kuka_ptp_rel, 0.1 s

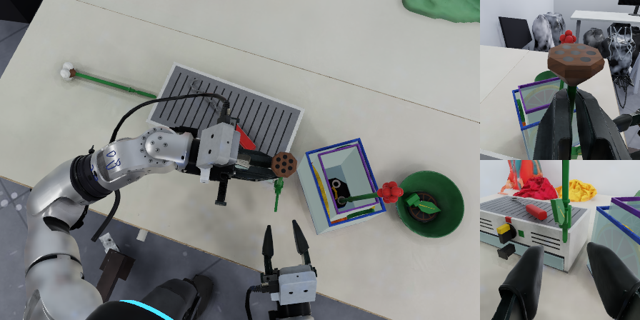R joints -26 -65 71 -39 32 -20 -44, 237 -51 124, 84 54 -1, 54 -84 0, 35. L joints -52 54 -23 -19 -64 32 -27, 293 -10 223, 30 -95 -8, -95 -30 0, 6. Camera 135 -28 827, 24 11 -96, 44 -90 0

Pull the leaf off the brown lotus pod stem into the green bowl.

R: PTP_REL {A1 -1.99, A2 1.26, A3 -0.50, A4 1.19, A5 1.82, A6 1.01, A7 0.69}
R: GRIP(36.3)
L: GRIP(0.0)
